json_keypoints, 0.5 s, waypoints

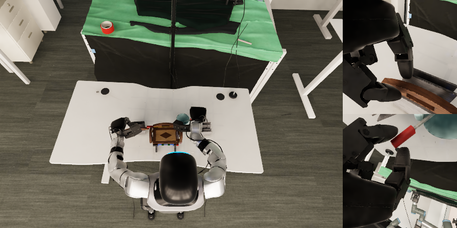R 412 -127 140, 31 -21 -93, 95 15 29, 20, tips 4 69 130, 2 98 125, -44 44 62. L 372 247 74, 16 -27 -95, -99 -9 -14, 21, tips 17 -66 129, 16 -92 131, -33 -36 59. Camera -133 37 1129, 50 -3 -87, -1 -100 2
{"right": {"points": [374.6, -101.2, 251.0, 393.3, -129.8, 134.3, 431.4, -123.8, 145.8], "thumb": [3.7, 69.0, 130.0], "index": [2.0, 97.7, 125.3], "middle": [-43.6, 44.5, 62.1]}, "left": {"points": [352.2, 279.1, 187.8, 351.8, 244.7, 71.0, 391.8, 248.5, 76.8], "thumb": [16.9, -66.5, 129.2], "index": [16.3, -91.6, 131.4], "middle": [-32.8, -36.5, 59.0]}}

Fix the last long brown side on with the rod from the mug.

{"right": {"points": [374.7, -99.8, 249.4, 390.1, -127.7, 131.4, 433.5, -120.6, 144.3], "thumb": [3.8, 69.9, 129.8], "index": [2.2, 96.8, 125.0]}, "left": {"points": [352.7, 277.0, 185.5, 347.9, 242.7, 68.2, 394.8, 246.8, 74.7], "thumb": [17.0, -67.3, 129.0], "index": [16.5, -90.9, 131.2]}}
